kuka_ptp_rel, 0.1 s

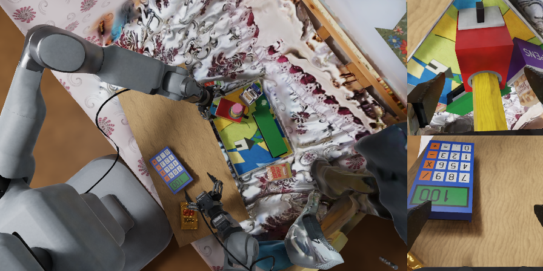R joints 4 17 -69 109 41 1 -40, 337 -101 192, 4 75 -66, 100 0 6, 100. L joints 141 64 -70 -84 84 -17 -7, 577 56 148, 30 -41 -86, 86 51 5, 81. Camera 438 -45 1390, 2 5 -100, 78 -63 -1

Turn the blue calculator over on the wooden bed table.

R: PTP_REL {A1 -2.50, A2 -0.29, A3 1.90, A4 0.62, A5 -0.64, A6 0.18, A7 0.36}
R: GRIP(100.2)
L: GRIP(81.9)
